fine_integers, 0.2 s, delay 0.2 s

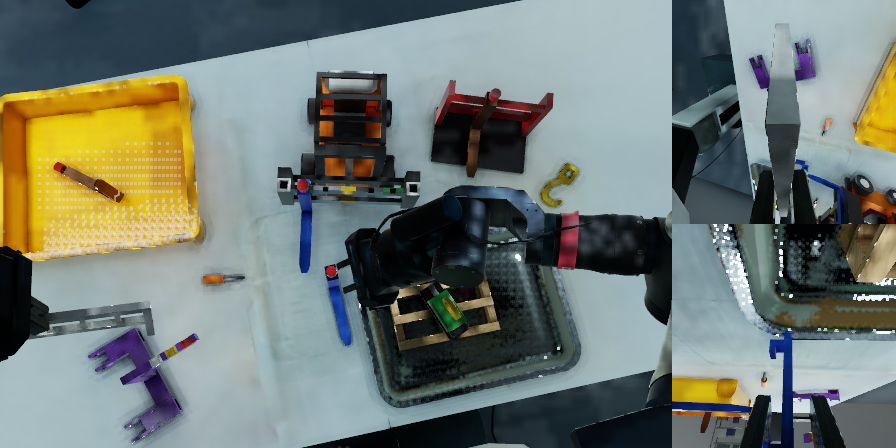R 270 -16 91, -2 61 -79, -100 -4 0, 29. L 267 365 325, -28 -18 -94, 96 4 -29, 10. Camera 172 24 992, 20 -4 -98, -19 -98 0
26959,-1618,9148,-18897,18068,6356,2906,26701,36457,32527,-20599,-22048,4938,991

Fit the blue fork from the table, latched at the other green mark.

24111,-2179,12592,-18899,18068,6300,3026,26709,36452,32502,-20600,-22060,4914,0
